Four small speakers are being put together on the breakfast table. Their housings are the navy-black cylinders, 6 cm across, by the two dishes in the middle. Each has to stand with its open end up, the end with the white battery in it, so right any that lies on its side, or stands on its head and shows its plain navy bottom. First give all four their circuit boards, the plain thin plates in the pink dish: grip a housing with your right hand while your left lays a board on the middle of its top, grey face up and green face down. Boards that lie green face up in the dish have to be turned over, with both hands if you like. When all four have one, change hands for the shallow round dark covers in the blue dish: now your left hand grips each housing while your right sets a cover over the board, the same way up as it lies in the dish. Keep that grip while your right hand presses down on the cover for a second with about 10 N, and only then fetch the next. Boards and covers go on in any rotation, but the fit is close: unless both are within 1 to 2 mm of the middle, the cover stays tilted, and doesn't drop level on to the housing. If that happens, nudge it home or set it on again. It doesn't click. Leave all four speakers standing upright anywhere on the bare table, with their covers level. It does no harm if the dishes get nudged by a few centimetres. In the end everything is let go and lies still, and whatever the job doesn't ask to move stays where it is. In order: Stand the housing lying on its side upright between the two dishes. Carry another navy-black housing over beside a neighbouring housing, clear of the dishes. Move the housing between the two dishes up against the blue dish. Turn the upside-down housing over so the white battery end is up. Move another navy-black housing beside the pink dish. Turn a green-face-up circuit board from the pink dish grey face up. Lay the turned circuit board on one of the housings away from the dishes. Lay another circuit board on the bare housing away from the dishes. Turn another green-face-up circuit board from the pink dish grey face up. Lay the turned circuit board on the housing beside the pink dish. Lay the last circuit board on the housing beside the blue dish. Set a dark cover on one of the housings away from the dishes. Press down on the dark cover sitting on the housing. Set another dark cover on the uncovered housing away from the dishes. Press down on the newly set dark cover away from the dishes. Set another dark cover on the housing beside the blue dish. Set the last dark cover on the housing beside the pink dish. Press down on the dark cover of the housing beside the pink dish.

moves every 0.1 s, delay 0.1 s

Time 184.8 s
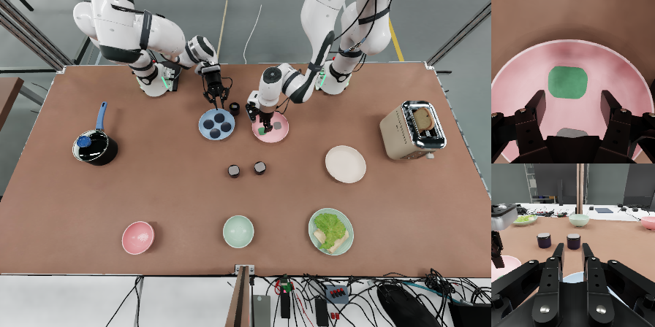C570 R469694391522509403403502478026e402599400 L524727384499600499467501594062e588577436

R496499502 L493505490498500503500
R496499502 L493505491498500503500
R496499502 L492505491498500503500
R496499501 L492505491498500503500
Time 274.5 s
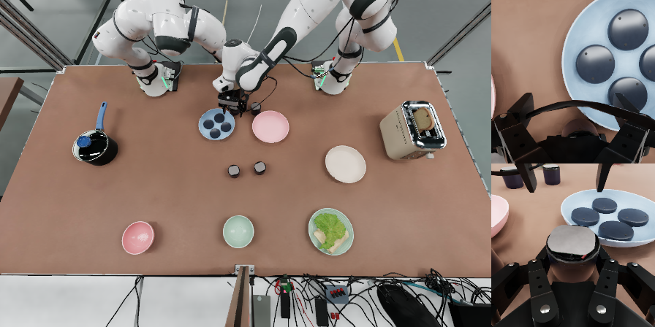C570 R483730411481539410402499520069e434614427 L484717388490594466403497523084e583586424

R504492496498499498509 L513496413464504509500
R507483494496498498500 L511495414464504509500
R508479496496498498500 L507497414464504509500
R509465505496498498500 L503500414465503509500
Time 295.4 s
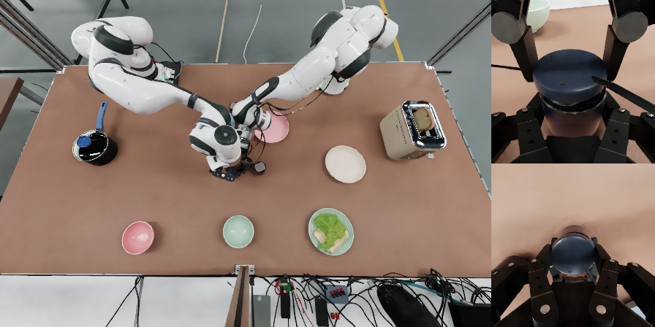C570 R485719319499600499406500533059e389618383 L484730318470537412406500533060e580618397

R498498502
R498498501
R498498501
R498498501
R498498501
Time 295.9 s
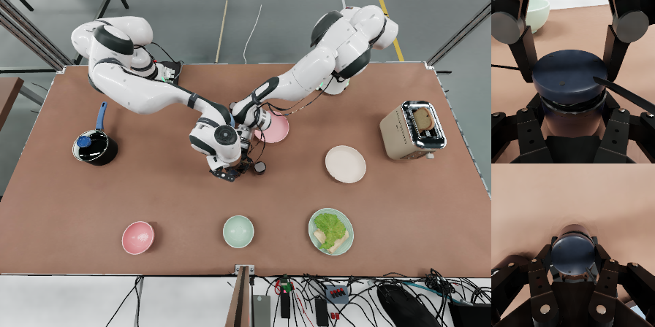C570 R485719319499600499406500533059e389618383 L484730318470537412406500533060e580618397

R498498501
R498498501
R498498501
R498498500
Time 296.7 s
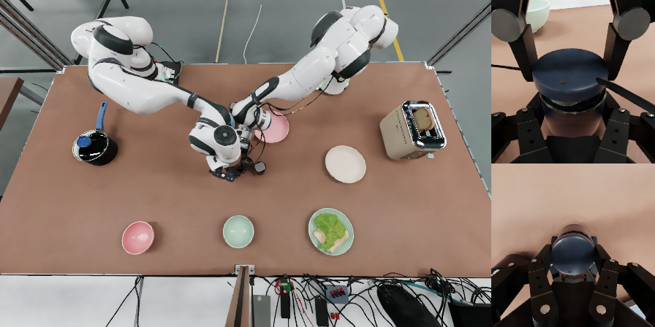C570 R485719319500600499405500532059e388618383 L484730318470537412406500533060e580618397

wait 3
R499500501
R499501501
R499502501
R499503501
R499504501
R499505501
R499505501
R499506500
R499506500
R499506500
R499506500
R499506499
R499506499
R499506499
R500505499
R500505499
R500505499
R500505499
R500505499
R500505499
R501504499
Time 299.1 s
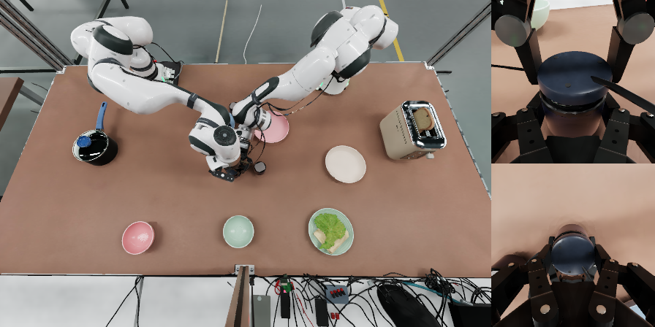C570 R484720320499600500405499532059e388618383 L484730318470537412406500533060e580618397

R502503499
R503502498
R503501498
R503501498
R503501498
R503501498
R503501498
R503502498
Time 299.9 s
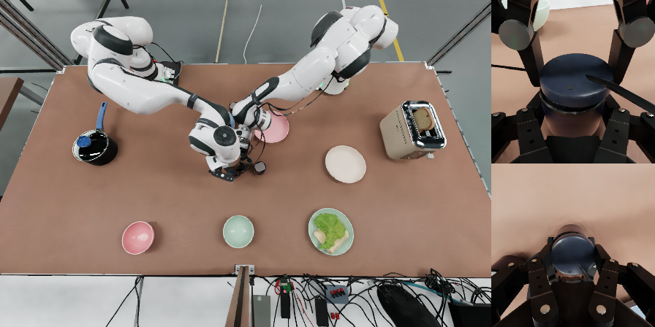C570 R484720320499600500405499532059e388618383 L484730318470537412406500533060e580618397

R502502499
R501502499
R501502500
hold
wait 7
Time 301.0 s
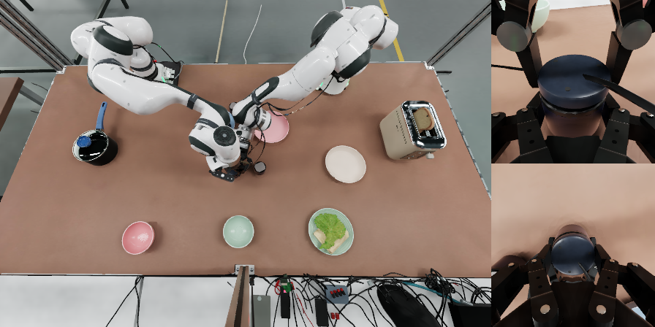C570 R484720320499600500405500532059e388618383 L484730318470537412406500533060e580618397

hold
hold
hold
hold
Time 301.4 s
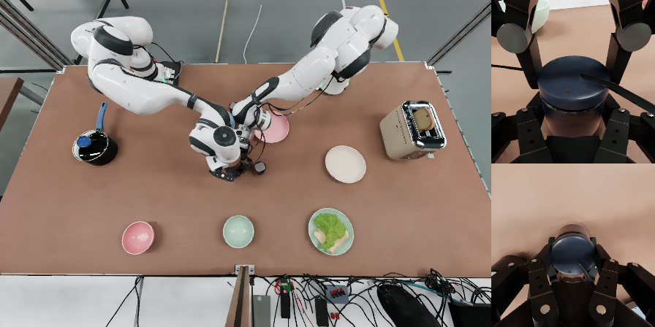C570 R484721320499600500405500532059e388619383 L484730318470537412406500533060e580618397

hold
hold
hold
hold
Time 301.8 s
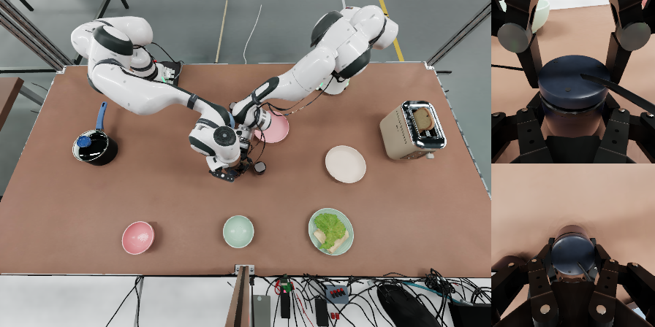C570 R484721320499600499405500532059e388619383 L484730318470537412406500533060e580618396

hold
hold
hold
hold
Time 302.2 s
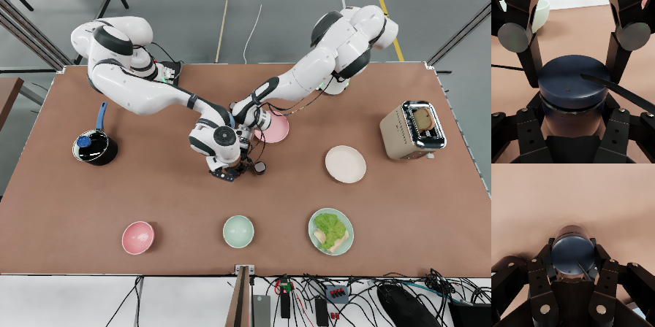C570 R484721319499600499405500532059e388619383 L484730318470537412406500533060e580618396

hold
hold
hold
hold
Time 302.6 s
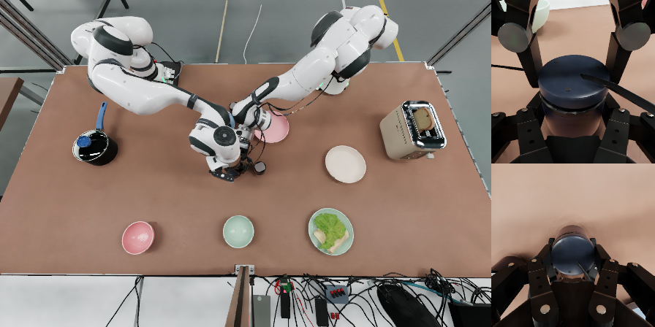C570 R484721320499600499405500532059e388619383 L484730318470537412406500533060e580618396

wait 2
R501501500
R501502499
R501502499
R500503499
R500503499
R500503499
R500503499
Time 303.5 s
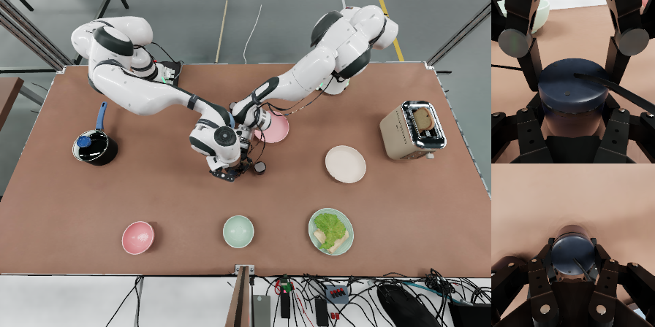C570 R485722320499600499405500532059e388619383 L484730318470537412406500533060e580618396

R500503498
R500503499
R500503499
R500504499
R499504499
R499505499
R499504499
R499504499
R499504499
R499504499
R499504499
R499504499
R499504499
R500504499
R500504499
R500504499
R500504499
R500504499
R500504499
R500504499
R500504499
R500504499
R500504499
R500504499501500500520
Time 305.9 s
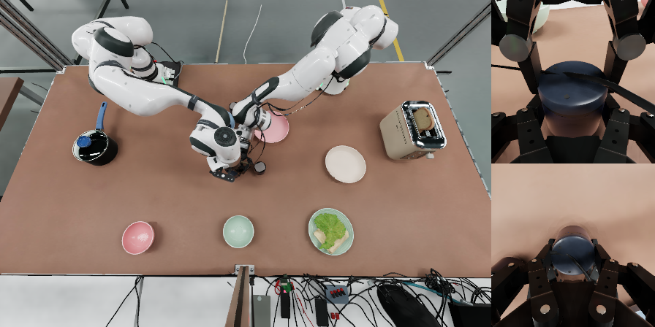C570 R485722320499600499405500532059e388620382 L484730318470537412406500533060e581618396

R500504499501500500520
R500504499501500500520
R501501500500500500510
R502496500
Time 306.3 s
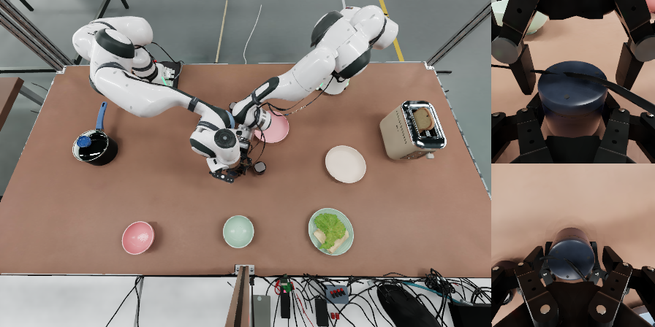C570 R484725320499600500406499533079e388621382 L484730318470537412406500533060e581618396

R502491500
R501490499
R501490499
R501490500
R500491500
R500491500
R500491500
R500491500
R500490500
R500489500
R500484501
R500480502
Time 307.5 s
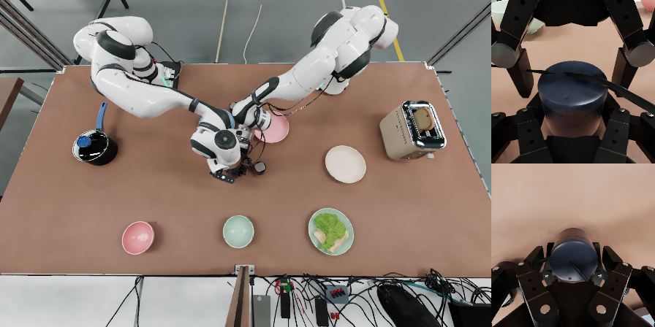C570 R485725319500600500406500533079e389621382 L484730318470537412406500533060e581618396

R499475503
R498471504
R496472505
R494474506
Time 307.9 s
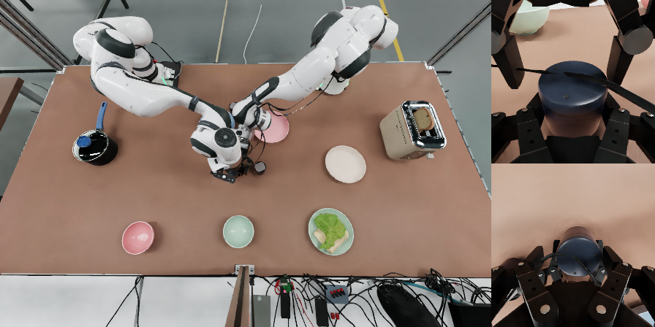C570 R486722319501600498406501533079e389620382 L484730318470537412406500533060e581618396

R493479507
R492484508
R492487508502500502460
R492488508502500502460
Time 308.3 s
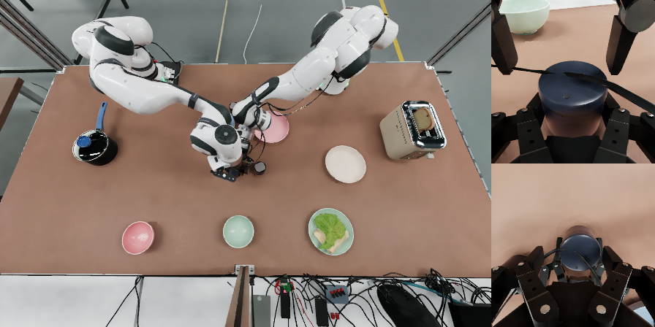C570 R487719318501600497405501532078e389619383 L484730318470537412406500533060e581618396

R492488508502500501460
R492488508502500501467
R496490507502500500484
R496492508502500500490
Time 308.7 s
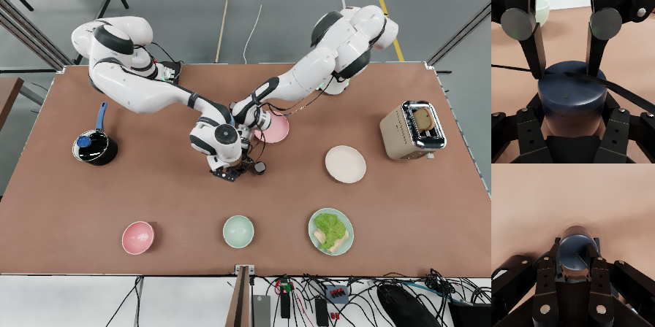C570 R485718318499600498405500533028e389618383 L484730318470537412406500533060e581618396

R497492508
R497492508
R497492508
R497492508
R497492508
R497492508
R496493507
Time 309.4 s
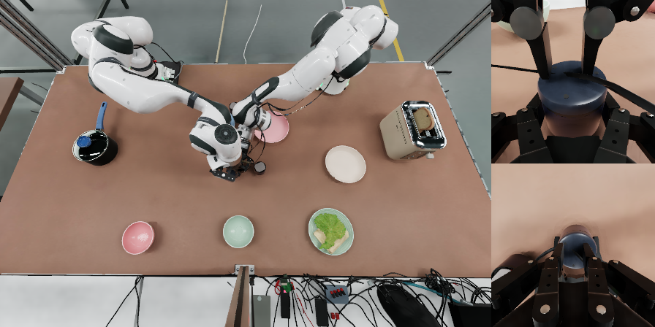C570 R486717319500600499406500533028e388618383 L484730318470537412406500533060e581618396

R495495505
R495497503
R497500502
R499503501
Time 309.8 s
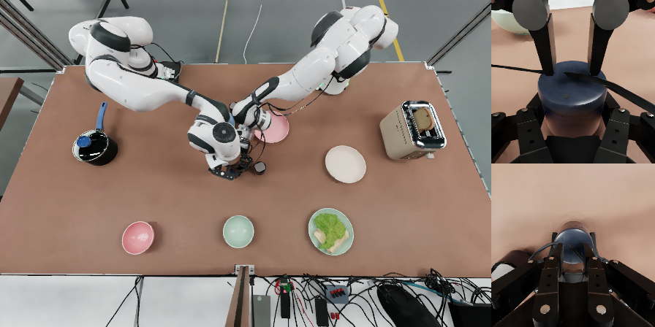C570 R485716320500600499406500533028e387616383 L484730318470537412406500533060e581618396

R500507500
R501509500
R501512498
R501515497
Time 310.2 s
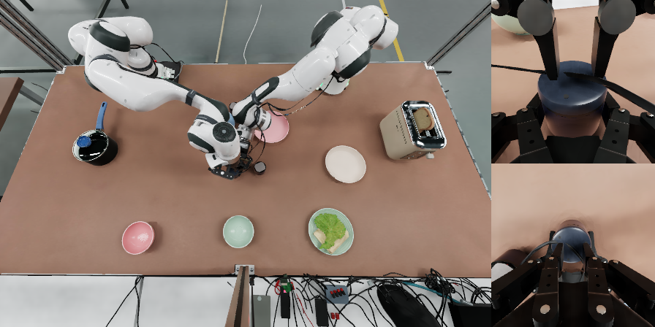C570 R484717321499600500405499532028e387616383 L484730318470537412406500533060e581618396

R502516496
R503517496500500499500
R504515496
R504515496
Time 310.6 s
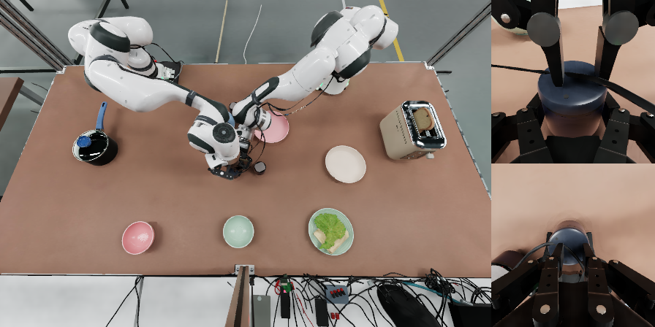C570 R484718321499600500405499532028e387616383 L484730318470537412406500533060e581618396

R504515496
R504515496
R504515496
R504515496
R504514496
R504514496
R504514496
R504515496
R504514496
R504514496
R504514496
R504514496
R504514496
R504514496
R504514496
R504514496
R504514496
R504514496
R504514496
R504514496
R504514496
R504514496
R504514496
R504514496
R504514496
R504514496
R504514496
R504511496
R504508496
R504497496 L501500501
R504485496
R504476496 L501499501
R504468497 L501498501
R502470497 L501498501
